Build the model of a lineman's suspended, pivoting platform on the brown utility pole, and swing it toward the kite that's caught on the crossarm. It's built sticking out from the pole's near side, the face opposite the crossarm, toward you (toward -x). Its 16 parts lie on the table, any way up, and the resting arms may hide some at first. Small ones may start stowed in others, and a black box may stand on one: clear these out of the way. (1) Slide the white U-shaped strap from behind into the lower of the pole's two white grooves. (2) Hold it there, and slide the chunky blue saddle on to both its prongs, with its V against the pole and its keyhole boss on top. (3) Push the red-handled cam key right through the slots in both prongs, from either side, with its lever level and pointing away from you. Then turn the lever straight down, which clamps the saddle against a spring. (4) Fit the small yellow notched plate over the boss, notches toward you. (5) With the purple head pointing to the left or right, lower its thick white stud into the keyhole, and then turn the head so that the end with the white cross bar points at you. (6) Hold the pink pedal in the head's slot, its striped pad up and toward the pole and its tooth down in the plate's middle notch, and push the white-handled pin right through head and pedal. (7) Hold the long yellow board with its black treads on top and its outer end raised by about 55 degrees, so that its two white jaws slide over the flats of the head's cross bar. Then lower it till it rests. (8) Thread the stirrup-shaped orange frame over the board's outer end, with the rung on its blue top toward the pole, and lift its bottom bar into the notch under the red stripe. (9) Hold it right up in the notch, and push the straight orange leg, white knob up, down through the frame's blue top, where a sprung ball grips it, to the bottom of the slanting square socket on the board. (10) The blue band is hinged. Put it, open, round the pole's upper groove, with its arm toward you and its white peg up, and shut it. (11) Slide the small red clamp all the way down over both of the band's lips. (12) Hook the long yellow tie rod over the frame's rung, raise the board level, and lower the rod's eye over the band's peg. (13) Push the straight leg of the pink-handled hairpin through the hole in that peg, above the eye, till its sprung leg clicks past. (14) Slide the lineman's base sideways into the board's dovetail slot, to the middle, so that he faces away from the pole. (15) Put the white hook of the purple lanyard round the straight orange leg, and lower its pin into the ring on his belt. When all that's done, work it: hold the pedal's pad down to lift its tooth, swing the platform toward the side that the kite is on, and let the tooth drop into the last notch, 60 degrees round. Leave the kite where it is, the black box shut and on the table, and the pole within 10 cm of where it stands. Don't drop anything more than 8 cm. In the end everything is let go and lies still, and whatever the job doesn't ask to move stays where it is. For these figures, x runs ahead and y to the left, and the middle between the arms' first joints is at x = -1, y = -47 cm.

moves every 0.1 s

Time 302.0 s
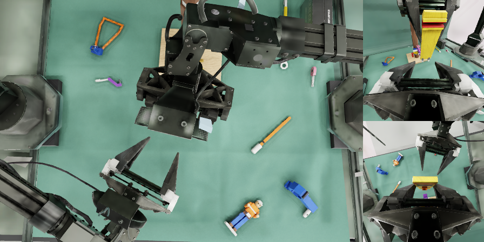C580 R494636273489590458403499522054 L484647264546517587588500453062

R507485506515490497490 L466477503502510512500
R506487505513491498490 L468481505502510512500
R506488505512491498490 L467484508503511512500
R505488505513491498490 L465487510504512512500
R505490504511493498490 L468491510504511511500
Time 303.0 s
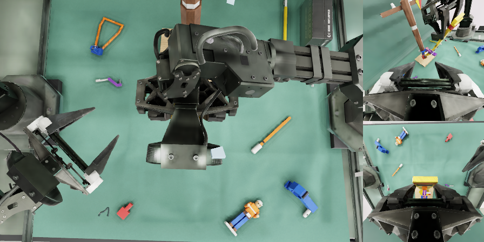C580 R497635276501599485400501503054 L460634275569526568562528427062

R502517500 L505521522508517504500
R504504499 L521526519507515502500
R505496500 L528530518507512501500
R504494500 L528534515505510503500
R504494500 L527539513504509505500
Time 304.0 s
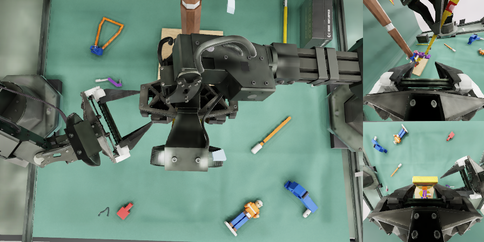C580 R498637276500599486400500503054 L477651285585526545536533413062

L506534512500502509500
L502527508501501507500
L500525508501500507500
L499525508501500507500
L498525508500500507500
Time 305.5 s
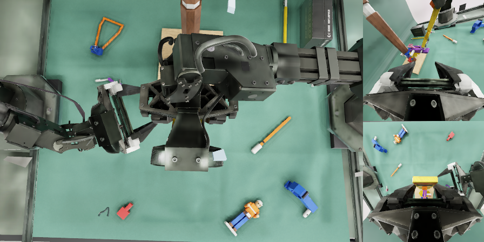C580 R498637276500599486400500503054 L480663289584536541529534411062

L497511504501499503500
L498506502
L498503501
L499502501
hold
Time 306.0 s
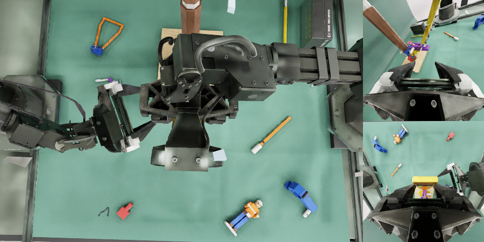C580 R498637276500599486400500503054 L479665290583537542529536411062

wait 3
R499502502
R498502503
R499502502
R498503503500501499490
R498503504
R497504504
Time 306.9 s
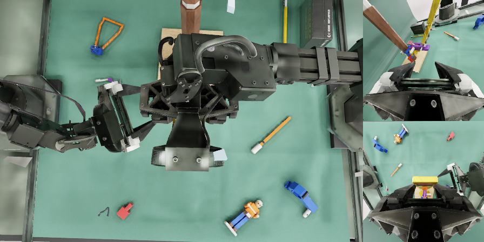C580 R498637276500599486400500502054 L479665290583537542529536411062

R496504505
R495505505500502500490
R495506505
R495506505501502499490
R495507506
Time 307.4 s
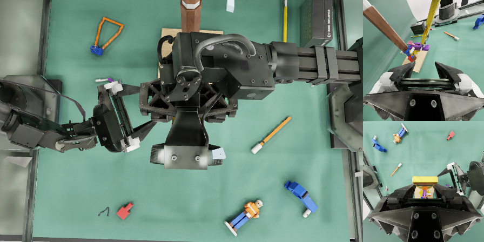C580 R498637277500599486400501503054 L479665290583537542529536411062

R494507505
R495505505
R496504505
R496504504
R496503504
R496504505
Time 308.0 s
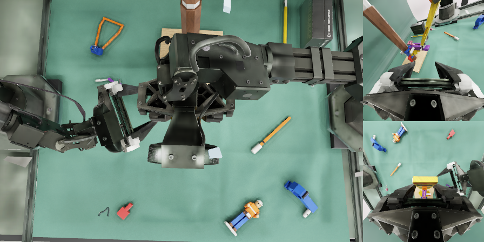C580 R497638278501599486400501503054 L479665290583537542529536411062

R497503503
R498501502
hold
hold
hold
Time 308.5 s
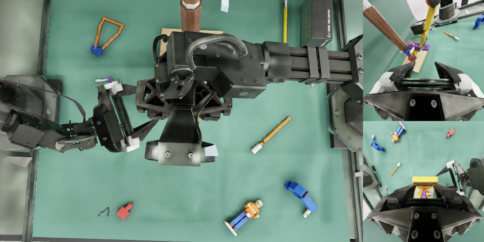C580 R496639278501599486400501504054 L479665290583537542529536411062

hold
hold
hold
hold
R500500499
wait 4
R501501499
hold
hold
hold
R502499499
hold
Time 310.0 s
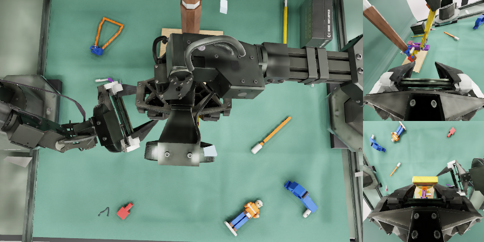C580 R496640278501599486400502504054 L479665290583537542529536411062

R501497499
R501497499
R501496499
R500497500
hold
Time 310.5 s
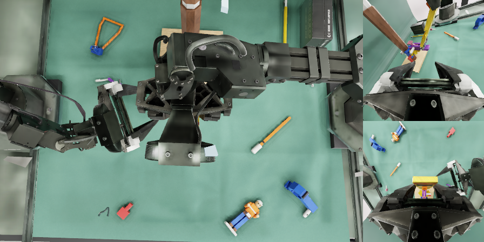C580 R496640278501599486400501504054 L479665290583537542529536411062

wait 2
R500500501
R500501501
R500501502500501500490
R500502502
R501503502
R501504502
R500504503
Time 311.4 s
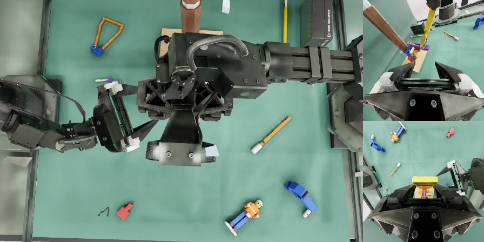C580 R496640278500599486400501505054 L479665290583537542529536411062

R500503503
R500504503
R500504504
R500504504
R501505505
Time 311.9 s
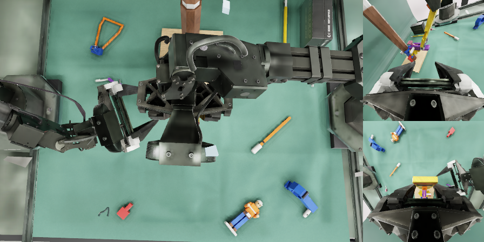C580 R496640278500599486400501505054 L479665290583537542529536411062

R501503504
R500503504
R500503504
R500504504
R500504503
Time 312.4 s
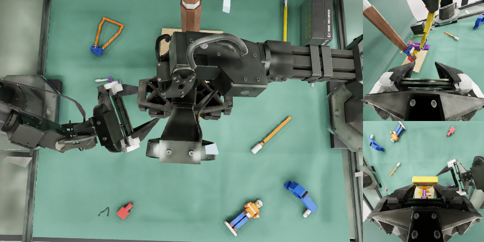C580 R497641279500599486400501505054 L479665290583537542529536411062

R500502501
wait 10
R500502501
R500503502
R500504503
R500504502
R501503502
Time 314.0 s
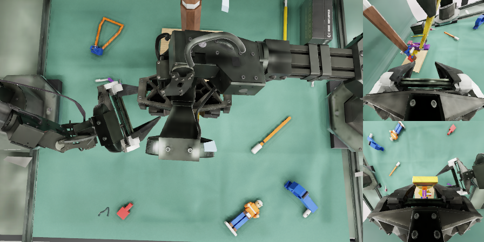C580 R496642280501599486400502506054 L479665290583537542529536411062

R501503502
R501502501
R501501503
R502500503
R501500503
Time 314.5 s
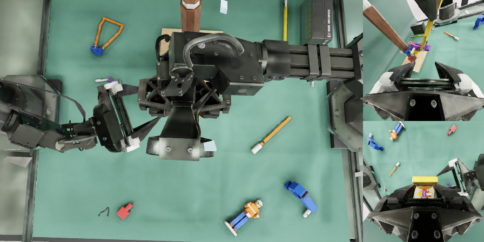C580 R496643280501599486400502505054 L479665290583537542529536411062

R501499503
R501499503
R501500503
R501500503
R501500503
R500499503
hold
R500500503
R501499502
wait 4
R500500502
hold
R500501499501500499490
R500503496503499499490
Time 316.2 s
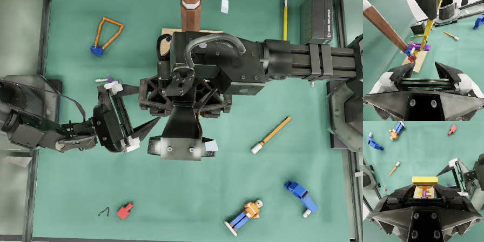C580 R497643280501599486400501504054 L479665290583537542529536411062

R500504494505499499490
R499506493505499499490
R499506492505499499490
R499506491505499499490
R499508490506499499490
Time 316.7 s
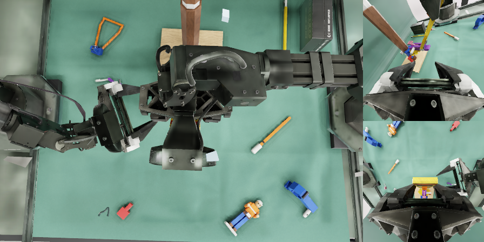C580 R497643279501600494400501504054 L479665290583537542529536411062

R499509490506499499490
R499510488506499499490
R499510488506499499490
R499510489506499499490
R499511489506499499490
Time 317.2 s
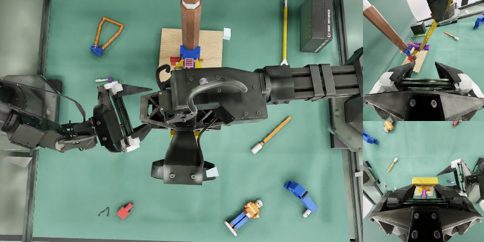C580 R497645278500600503400500504054 L479665290583537542529536411062

R499511488506499498490
R499511489506499498490
R499512489506499498490
R499511490506500498490
R499512489506499499490
